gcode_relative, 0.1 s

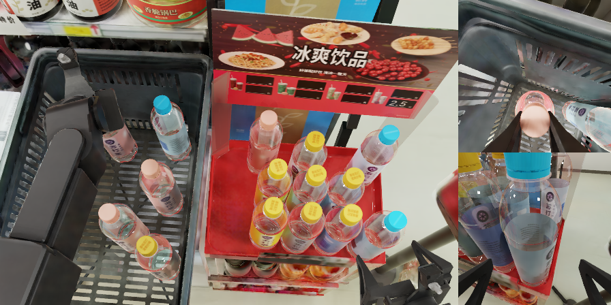R 378 -226 111, 94 1 -34, 1 -100 -1, 99. L 730 206 188, 58 -2 -82, 2 -100 4, 28. Camera 309 70 870, 39 -10 -92, -24 -97 0

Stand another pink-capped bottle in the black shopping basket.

T1 G91 G1 X0.0 Y0.0 Z0.0 A0.0 B0.0 C0.0 S98.9
T2 G91 G1 X0.0 Y0.0 Z0.0 A0.0 B0.0 C0.0 S0.0
